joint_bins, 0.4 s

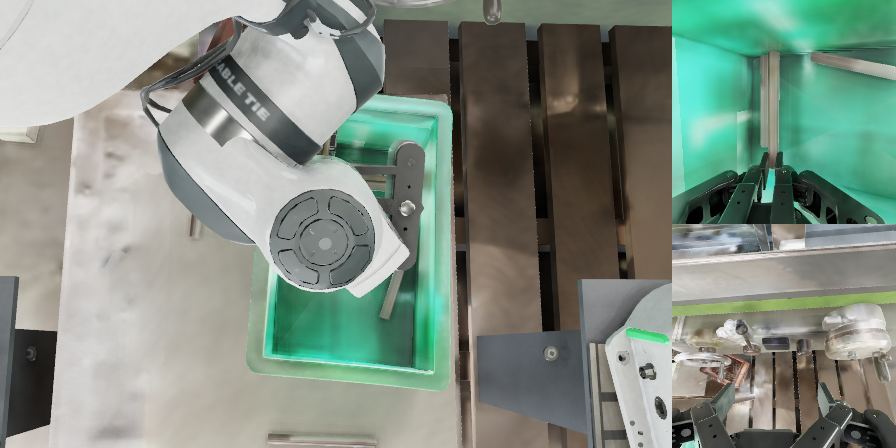R joints -2 -65 -10 -162 -5 126 -5, 346 -493 467, 49 2 -87, -4 -100 -4, 89. L joints -55 27 -14 -135 70 154 -40, 189 -27 58, 34 -2 -94, -94 5 -34, 12. Camera 1 -7 809, 18 -5 -98, 0 -100 5

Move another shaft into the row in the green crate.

128 128 128 128 128 128 128 255 127 130 128 129 129 128 127 1
